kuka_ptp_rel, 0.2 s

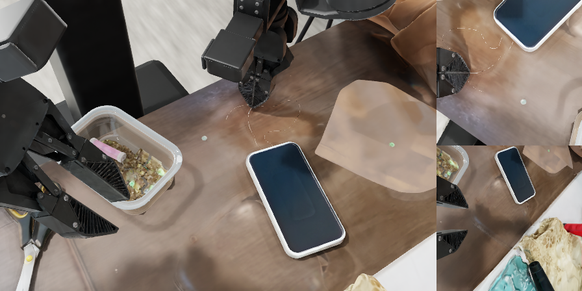R joints -50 -78 55 -140 -98 53 -24, 363 -156 152, 39 40 -83, 71 -70 0, 32. L joints -68 43 -95 -120 131 68 68, 229 122 20, -1 0 -100, -85 -53 1, 1. Camera 589 -174 550, -49 31 -82, 54 84 0

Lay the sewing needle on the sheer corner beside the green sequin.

R: GRIP(32.2)
L: PTP_REL {A1 0.18, A2 0.77, A3 -0.01, A4 -0.75, A5 -0.29, A6 0.01, A7 -0.08}
L: GRIP(0.0)
